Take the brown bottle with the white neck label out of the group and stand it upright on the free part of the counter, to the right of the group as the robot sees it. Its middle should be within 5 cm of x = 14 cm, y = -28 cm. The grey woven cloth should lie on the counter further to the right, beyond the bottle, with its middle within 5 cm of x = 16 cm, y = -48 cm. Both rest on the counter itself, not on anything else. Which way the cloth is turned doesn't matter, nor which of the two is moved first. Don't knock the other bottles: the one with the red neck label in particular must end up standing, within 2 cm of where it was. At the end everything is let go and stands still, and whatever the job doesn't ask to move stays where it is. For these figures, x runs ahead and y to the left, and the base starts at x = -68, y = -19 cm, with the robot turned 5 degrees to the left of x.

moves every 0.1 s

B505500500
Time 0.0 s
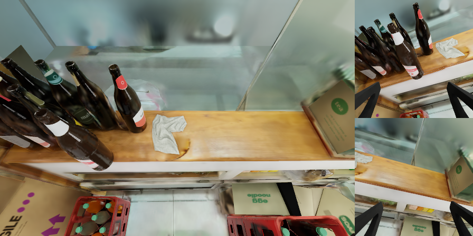C555 R585572244500536593596473510099e648584171 L436571241501534594594532487099e371584169

B510500500
B515500500
B519500500
B520500500
B521500499
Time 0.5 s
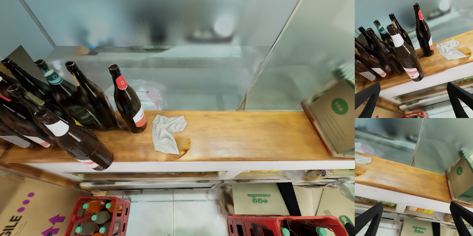C555 R585572248500536593596473510099e648584175 L435571246501534594594532487099e371584173

B521500500
B521500500
B521500500
B521500500
B520500500
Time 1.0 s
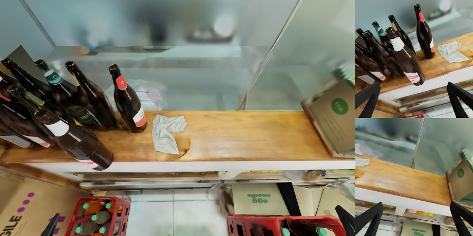C555 R585572254500536593596473510099e648584181 L435571252501534594594532487099e370584180

B520500500
B520500500
B520500500
B521500500
B521500500
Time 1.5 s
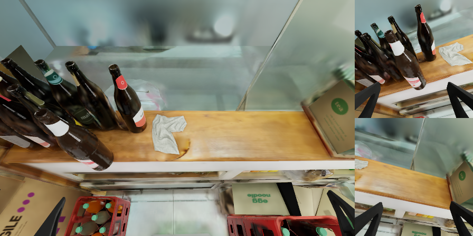C555 R585572260500536593596473510099e648584188 L435571258501534594594532487099e370584186

B521500500
B521500500
B521500500
B521500500
B521500500
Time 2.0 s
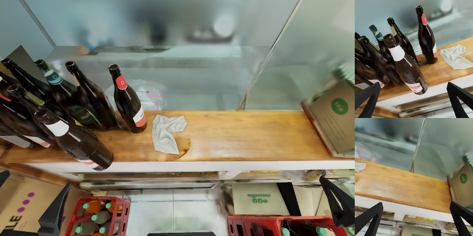C555 R584572267500536593596473510099e648584194 L435571264501534594594532487099e370584192

B520500500
B515500500
B510500500
B506500500
hold
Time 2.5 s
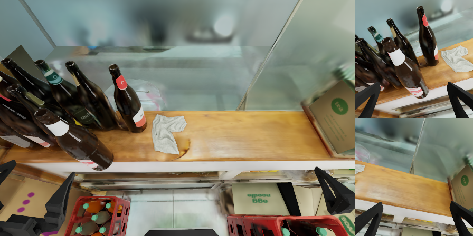C555 R584572271500536593596473510099e648584198 L435571268501534594594532487099e370584196

hold
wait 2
R492506508498500501500 L499501501500500499500
R484512515496500501500 L497501502500500498500
R473517522495498500493 L496502503499499497500
R473520526494498501493e485483539 L493501503499498497500
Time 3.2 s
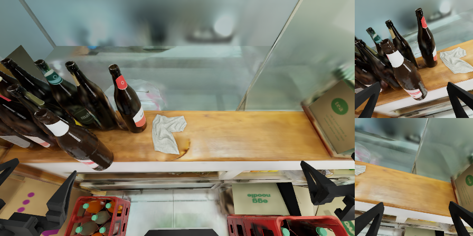C555 R580575274501537593596475509096e645582207 L436571269503533594594531486099e370584197

R474521527492499502500e483480536 L492502504499498497500
R486510516495500500500 L492502503499498497500e499498490
R484507517497499500495 L492503503499498497493e499497490
R482512521496501501495 L491503504499498497493
R473517527495500501500e477480535 L492508506496498497500
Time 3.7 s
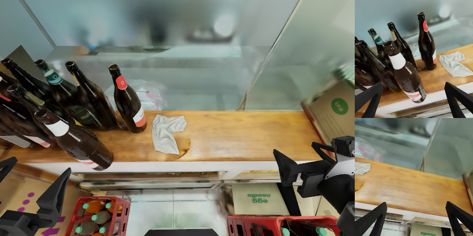C555 R569583285498547588597479513088e638576222 L435569270504531595596526487092e370583194

R480515519495499500500e483481520 L492507506497498498500
R486509517496500499495 L492507506497498497500
R482511522496501502495 L491509506496498496500
R474518526493500502500 L491508506497498496500
R482516518494500500500e482490520 L491508505497498498500
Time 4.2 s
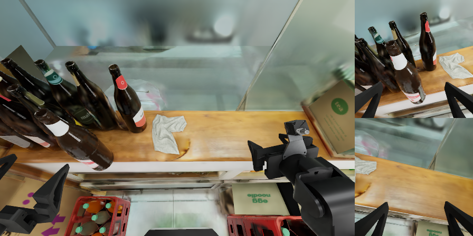C555 R559590294497554584597482516083e628571234 L433569271505532595597522487092e370584193

R485514519495501501494e483489517 L491507505497498498494
R482511522497501501494 L491507506497498496494
R474516526495500501500 L491507506497498496500
R483516518495500501500 L492506504498498497500
R484515519495501501495 L491505504498498497500
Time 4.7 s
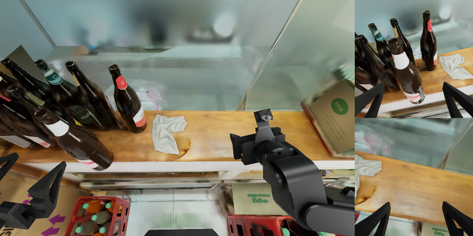C555 R550595302496559581597484517077e620570243 L432570273506533594597519488086e370584192

R481516522494501502495e479502520 L491506505498498497500
R473519526493500502500 L490505506498497496500
R484513519496501500500 L492505504497498497500
R485515519496501501495 L492504504498498497494
R481517522495501501495 L491503504499498496494
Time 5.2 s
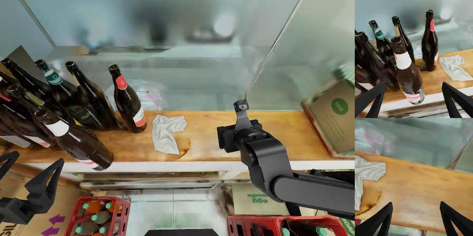C555 R541602312495565576598488517069e611572252 L430571274506534594598515488082e369584191

R474521526493501502500 L491504504498498496500
R481513518496501502500 L491502503499498497500
R484511519496501502495 L492501503499498497500
R480514522495500502495 L490502503499498496500
R474518526494501502500 L491501504499498496500
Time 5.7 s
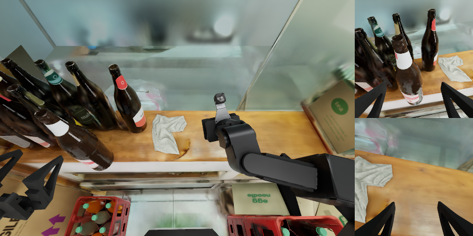C555 R531609321493571570598491519063e601576259 L428572276507535594599510489080e369585190

R482514517495501502500 L490501503499497497500
R484512518496501502495 L492500503500498497493
R481514523495501502495 L492501504500499496493
R474519526494501502500 L490501504499498496500
R481514517496501502500 L490500503499498497500
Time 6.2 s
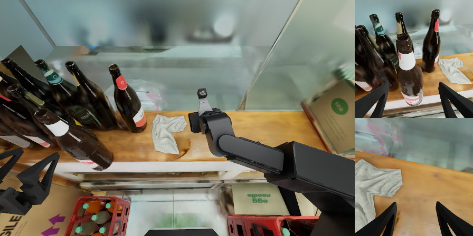C555 R521616330492576564598494520058e589580265 L427572277508535593599506490074e369585189

R485512517496502503495 L492499502500498497500
R484512519496501502495 L491500502500498497500
R481514519495501502500 L492501502500498497500
R483513515495501502500 L491501502499498497500
R490509512497502502500 L493501502
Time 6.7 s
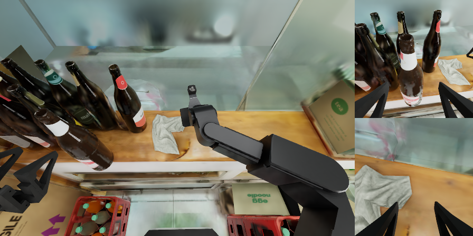C555 R514621337491580559598497519053e580583269 L426572278508535593599503490074e369586189

R492508510498502501500 L492500502500498498500
R491508508 L493500502500498498500
R490507507498500501500 L494501501
R492507505497500502500 L494501501
R494507506498501502500 L494501501499499497500
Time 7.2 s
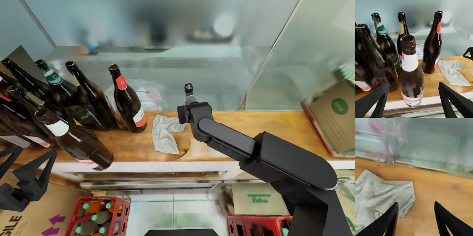C555 R511623341491581558598498519053e576584270 L425572278508535593599502490074e369586188

R493507506 L493500501499498497500
R490507504498500501500 L494499501
R492505502 L498500501
R495503502 L498500501
R497503501
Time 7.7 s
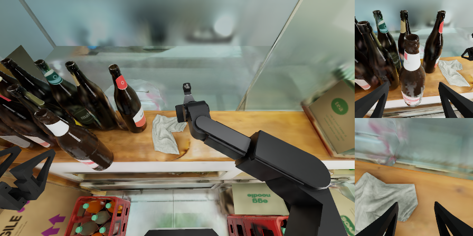C555 R510624342490581557598499519053e574585270 L424573279508535593600500491074e369586188

R497503500 L498499501
R496503499
R496503499
R497503500
R498502500
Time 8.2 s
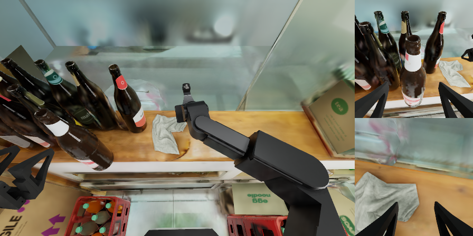C555 R509624342490582556598499519053e573585270 L423572279508535593600500492074e369586188

hold
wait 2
R500509503 L501502509
R500517507 L501502519
R501527508 L503505529499501499493
R502529509 L508508535499502500493
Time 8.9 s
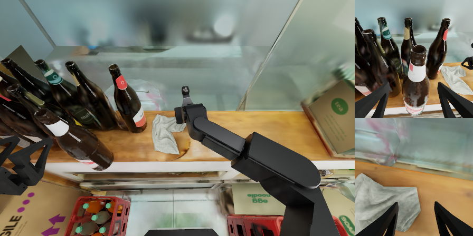C555 R508631344489582556598500519053e572589271 L422570285506531595600499493069e369586192

R502526506 L507510535497501500490
R502522504 L507514534496501500494
R501518502 L507514530496501501492
R501516501 L507516526495501501495
R501512500500500499460 L506514517496501501460
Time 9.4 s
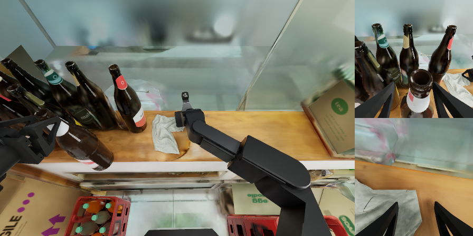C555 R508639346488582557598501519046e571595271 L422569298507531595600499493049e371585202

R502510499499500499460 L506514509496501501460
R504507500499500498462 L505514505497501501460
R504507500499500498482 L505513504497501501468
R504506500500501498492 L505514504496501501468
R504506500500501498492 L505514504496501501468
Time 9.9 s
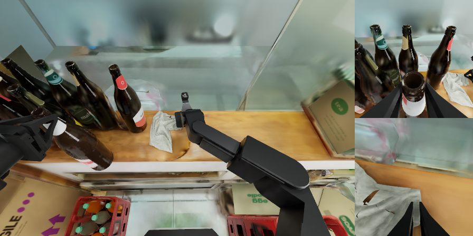C555 R508640346488582556598501519009e571595271 L423569298507530595600499493032e372585203

R503506500500500498492 L505513504496501501490
R506495500 L505502503496501501490
R510484500 L505492503496501501490
R515470500 L506478504
R519458502 L506464503
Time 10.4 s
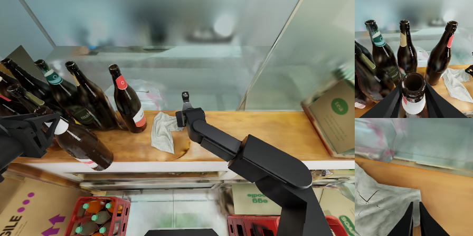C555 R510637345491584554598499519009e572593271 L424569300507540592600500492032e373583206

R516462504503500502492 L505465501505500499490
R507476502503500502492 L502471499508500499490
R500490498 L500483497505500500490
R498492498 L500484497505500500490
R499492498 L500484497505500500490
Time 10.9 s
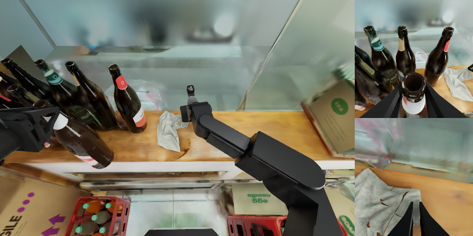C555 R514631346491583556598499518009e575589270 L425566301508539592600500492032e374581209

R499492498 L499483497505500500490
R501492499 L500485497504500499490
R502494501 L500489498503500499490
R502495501 L501494499
R501495501 L501494499
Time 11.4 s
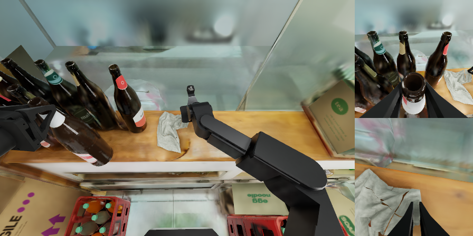C555 R514630346490583555598500519009e576589270 L425563300508536593600500492032e374581209

R500496501 L500495499
R500498501 L501495499
L501496499
L501498499
hold
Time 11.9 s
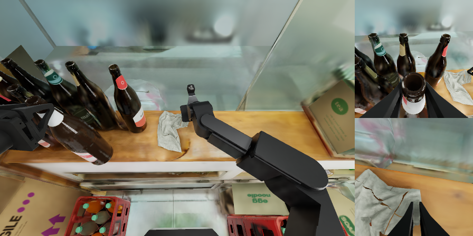C555 R514629346490582556598500518009e576588270 L425562300508535593600500492032e374581209

hold
hold
R507501500 L510501502500501500490
R514501500 L519501505500503500490
R523501500500501500492 L533501508500505501490
R526501499500502500492 L537502509500506501490
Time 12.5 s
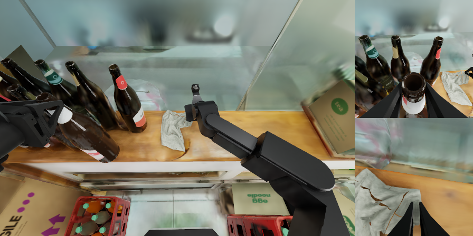C555 R520629346490582556599500517009e580588269 L433561302511534593599498489032e376579214

R519502498 L531503507500505502490
R518502497 L529505507499504502490
R520503497500500500492 L532506508499504502490
R527503498 L540508510498506502490
R518503498 L526511508498504503490
